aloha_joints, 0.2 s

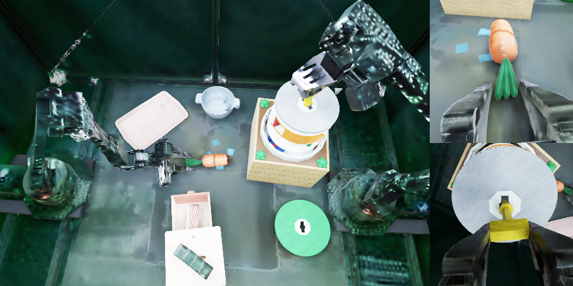R joints -35 -11 -14 1 115 -156, 154 -231 373, -1 -2 -100, -55 83 -1, 42. L joints 19 30 57 9 -66 0, 101 71 12, 14 -92 -37, -99 -15 0, 34. Camera -232 -27 927, 41 2 -91, 5 -100 1
[0.329, 0.525, 0.987, 0.156, -1.154, -0.001, 0.54, -0.610, -0.185, -0.246, 0.019, 1.999, -2.726, 0.67]

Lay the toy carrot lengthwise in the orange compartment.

[0.336, 0.529, 0.984, 0.172, -1.165, -0.003, 0.00, -0.610, -0.185, -0.246, 0.019, 1.999, -2.726, 0.00]
